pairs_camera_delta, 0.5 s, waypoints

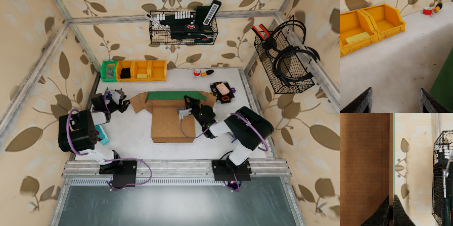R 93 -90 814, -49 -75 45, -4 -50 -87, 3. L -263 -89 881, 58 -49 64, 79 53 -31, 48. Camera 840, -4 -48 -87

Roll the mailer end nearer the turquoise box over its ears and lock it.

R: position x=+0 y=+0 z=+0 rotation rx=+0.0 ry=+0.1 rz=+0.1 grip=-3 | L: position x=+77 y=-4 z=+8 rotation rx=-0.9 ry=+8.0 rz=+13.5 grip=+1
